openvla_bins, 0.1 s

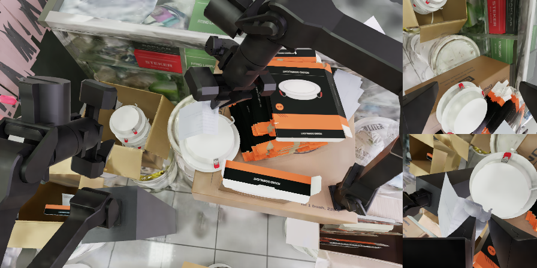R 33 -62 524, -39 50 77, 85 -14 52, 11. L -190 -23 538, 24 -25 94, 27 -91 -31, 86. Camera 684, -2 -36 -93

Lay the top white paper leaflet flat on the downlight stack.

128 128 128 128 128 128 0 128 128 128 128 128 128 255
